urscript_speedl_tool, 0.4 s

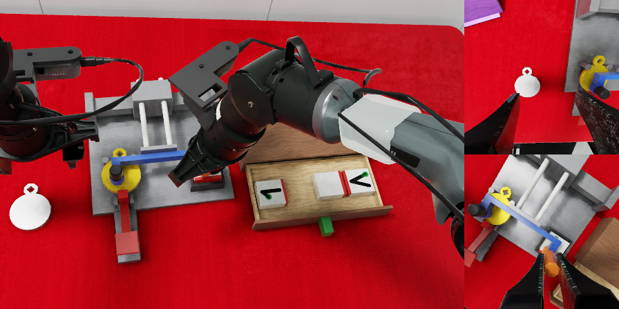R 42 598 326, -20 96 20, 71 0 71, 17. L -176 589 297, -1 100 7, 98 0 18, 74. Camera 690, 11 87 48, 99 -13 0

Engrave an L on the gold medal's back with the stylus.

speedl(in_tool([-0.013, 0.015, -0.003, -0.01, 0.00, 0.05]), a=5) # right
rq_move(245) # right
speedl(in_tool([0.000, 0.000, 0.000, 0.00, 0.00, 0.00]), a=5) # left
rq_move(66) # left
